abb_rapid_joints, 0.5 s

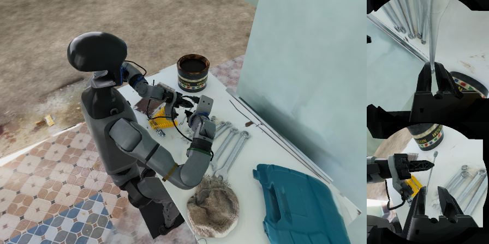R joints -41 -57 18 -18 98 64 0, 267 -58 110, 30 73 -61, 68 -61 -40, 23. L joints -58 51 -78 -31 67 32 -57, 312 20 71, 74 -33 -58, -14 78 -62, 9. Camera -66 -517 783, 34 53 -78, 84 -54 0
T_ROB_R: MoveAbsJ [-41.0,-56.7,18.5,-18.5,97.5,63.6,-0.4], vmax, fine, tool0;
T_ROB_R: g_MoveTo 23.2;
T_ROB_L: MoveAbsJ [-57.9,51.2,-78.0,-31.1,67.4,31.9,-56.8], vmax, fine, tool0;
T_ROB_L: g_MoveTo 8.9;

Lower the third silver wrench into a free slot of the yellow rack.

T_ROB_R: MoveAbsJ [-45.0,-50.8,22.3,-16.8,99.1,63.4,-7.1], vmax, fine, tool0;
T_ROB_R: g_MoveTo 23.5;
T_ROB_L: MoveAbsJ [-47.7,52.1,-74.7,-35.4,78.8,40.9,-53.2], vmax, fine, tool0;
T_ROB_L: g_MoveTo 0.0;
